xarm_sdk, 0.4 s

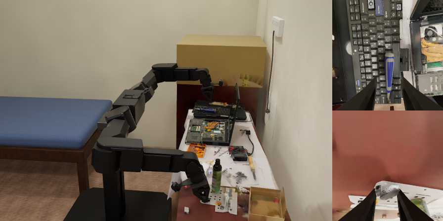R 508 -474 18, 32 8 -94, -19 98 1, 32. L 523 441 130, 28 -1 -96, -15 -99 -4, 37. Base. Camera 503 -1644 807, -12 93 -34, 99 12 0
right.set_servo_cartesian([508.3, -473.7, 17.8, 179.3, 19.4, -169.1])
right.set_gripper_position(270)
left.set_servo_cartesian([523.2, 441.1, 130.4, -177.9, -16.3, -9.4])
left.set_gripper_position(318)
base.move(0.0, 0.0, 0.0)

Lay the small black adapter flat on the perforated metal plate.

right.set_servo_cartesian([509.2, -475.2, 17.1, 179.8, 19.3, -168.9])
right.set_gripper_position(0)
left.set_servo_cartesian([523.2, 441.1, 130.3, -177.8, -16.3, -9.4])
left.set_gripper_position(320)
